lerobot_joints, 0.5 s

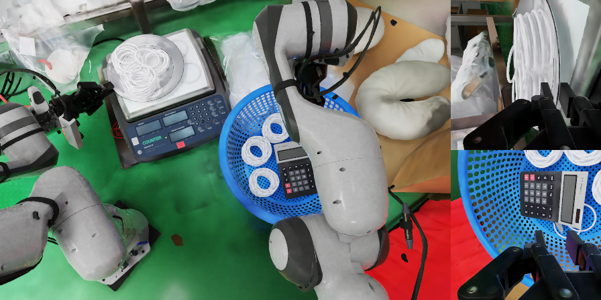R joints 32 61 20 -26 -24 58 80, 534 61 259, -30 -39 -87, 60 64 -48, 31. L joints -17 -33 98 -158 -65 133 61, 297 583 170, 94 -22 -27, -26 7 -96, 18. Camera 124 23 1033, 25 19 -95, 60 -80 0
{"right_j1.pos": 32.3, "right_j2.pos": 61.2, "right_j3.pos": 20.3, "right_j4.pos": -26.3, "right_j5.pos": -24.3, "right_j6.pos": 57.9, "right_j7.pos": 80.5, "right_grip.pos": 35, "left_j1.pos": -16.6, "left_j2.pos": -33.2, "left_j3.pos": 97.7, "left_j4.pos": -158.4, "left_j5.pos": -65.0, "left_j6.pos": 133.3, "left_j7.pos": 61.4, "left_grip.pos": 20}

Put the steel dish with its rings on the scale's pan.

{"right_j1.pos": 32.3, "right_j2.pos": 61.2, "right_j3.pos": 20.3, "right_j4.pos": -26.3, "right_j5.pos": -24.3, "right_j6.pos": 57.9, "right_j7.pos": 80.5, "right_grip.pos": 35, "left_j1.pos": 10.8, "left_j2.pos": -29.0, "left_j3.pos": 78.0, "left_j4.pos": -160.1, "left_j5.pos": -55.4, "left_j6.pos": 122.5, "left_j7.pos": 50.8, "left_grip.pos": 20}
